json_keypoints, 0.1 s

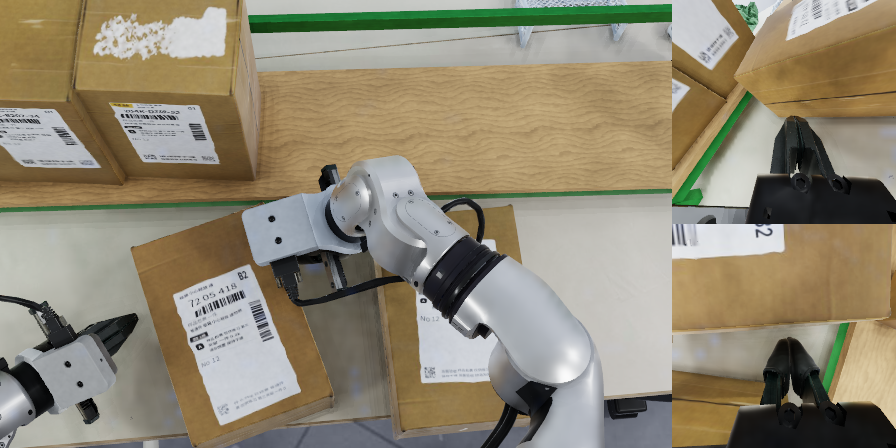R 317 26 52, -10 44 -89, 95 30 4, 0. L 249 193 49, 64 -62 -45, -77 -47 -44, 0. Camera 79 -10 912, 30 0 -95, 2 -100 0
{"right": {"points": [329.5, -26.2, 159.6, 307.8, 23.1, 52.0, 326.8, 29.2, 52.8]}, "left": {"points": [172.5, 267.5, 103.0, 241.7, 188.1, 44.7, 257.0, 197.5, 53.5]}}

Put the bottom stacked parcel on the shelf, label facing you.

{"right": {"points": [326.0, -19.8, 155.4, 304.1, 33.0, 49.4, 323.1, 39.1, 50.4]}, "left": {"points": [180.7, 251.5, 99.9, 249.2, 170.9, 42.5, 264.6, 180.3, 51.1]}}
